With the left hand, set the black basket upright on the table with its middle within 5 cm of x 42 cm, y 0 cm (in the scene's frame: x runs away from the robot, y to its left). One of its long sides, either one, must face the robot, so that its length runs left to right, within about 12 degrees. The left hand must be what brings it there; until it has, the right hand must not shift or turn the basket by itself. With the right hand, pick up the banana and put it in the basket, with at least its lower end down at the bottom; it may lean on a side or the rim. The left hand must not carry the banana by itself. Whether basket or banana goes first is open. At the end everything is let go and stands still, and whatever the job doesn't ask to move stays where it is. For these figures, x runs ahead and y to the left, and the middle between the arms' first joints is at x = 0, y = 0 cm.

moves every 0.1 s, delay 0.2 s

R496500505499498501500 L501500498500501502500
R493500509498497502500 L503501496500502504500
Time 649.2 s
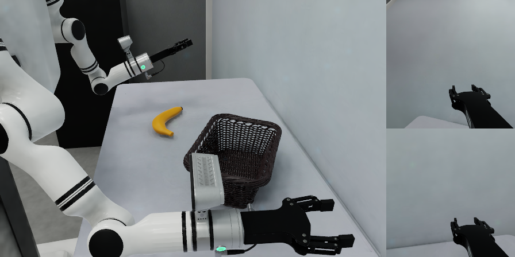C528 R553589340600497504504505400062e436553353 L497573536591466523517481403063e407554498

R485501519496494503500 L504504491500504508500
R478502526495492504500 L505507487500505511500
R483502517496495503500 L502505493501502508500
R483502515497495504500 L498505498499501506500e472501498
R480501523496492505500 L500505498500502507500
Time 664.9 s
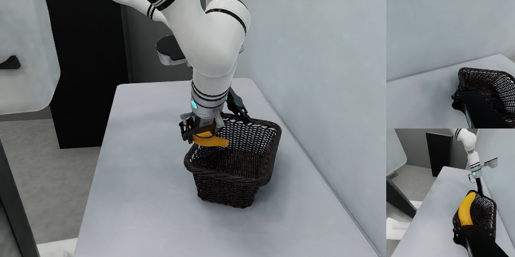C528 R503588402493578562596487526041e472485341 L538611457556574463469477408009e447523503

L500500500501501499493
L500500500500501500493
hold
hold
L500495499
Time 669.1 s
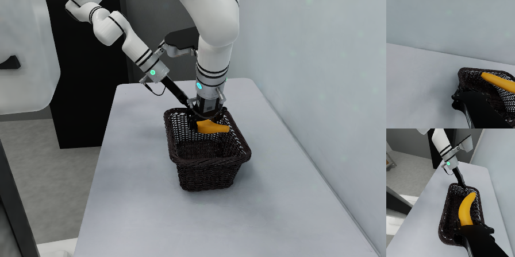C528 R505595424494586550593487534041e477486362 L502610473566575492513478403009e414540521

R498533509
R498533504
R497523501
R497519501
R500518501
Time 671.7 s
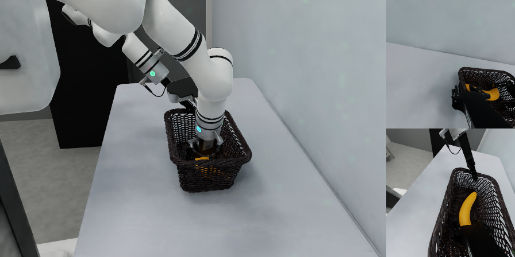C528 R505622429494588546592487537056e476511373 L502611473566575492514478403047e412542519

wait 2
R500499500
hold
R500491499 L500494501
R501482497 L500488503
R504466494 L500476506
R505454491 L499468508e499492509
R506446490 L499463509e500492509
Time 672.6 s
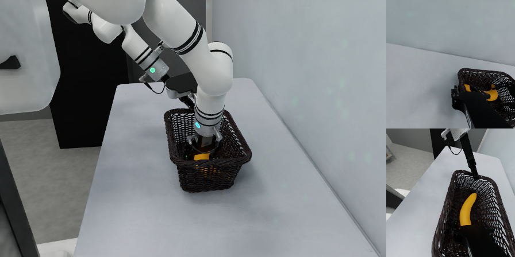C528 R504618428493588546592488537056e477506371 L502607474566575492514477404049e413540521

R506445490 L497464509
R505446490 L497465510
R504447490 L500464509
R504459493 L500473507
R504471495 L500481506e502495504
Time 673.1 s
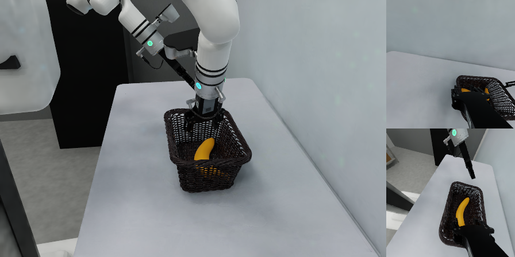C528 R504593423493588546592488537056e477484365 L501589478566575492514477404049e414535526

R501486497 L499491503e499500500
R501495498 L499498500
L497502499
L498501500
L498501500
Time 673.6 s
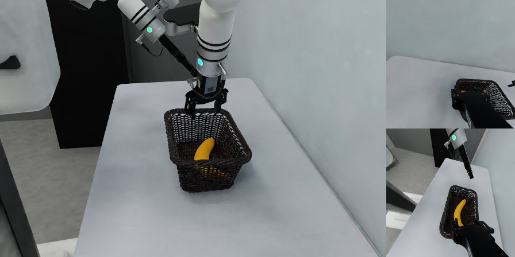C528 R506583422494588547592487537056e475476363 L502582480566574492514478403049e416532528

hold
hold
hold
hold
hold
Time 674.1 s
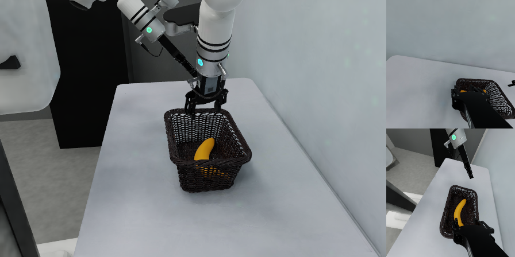C528 R506583421494588547592487537056e475476363 L501583480566575492514478404049e416532528

hold
hold
hold
hold
hold
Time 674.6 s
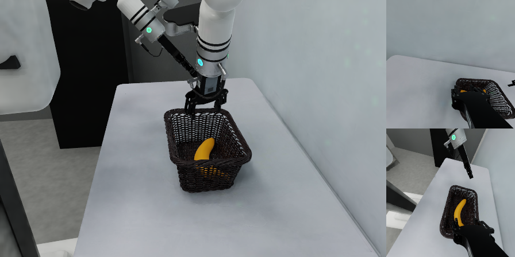C528 R506583421494588547592487537056e475476363 L501583480566575492514478404049e415532528

hold
hold
hold
hold
hold
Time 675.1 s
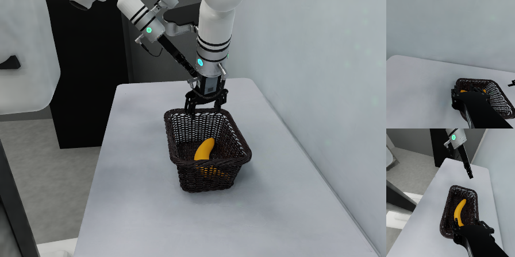C528 R506583421494588547592487537056e475476363 L501583480566575492514478404049e415532528

done
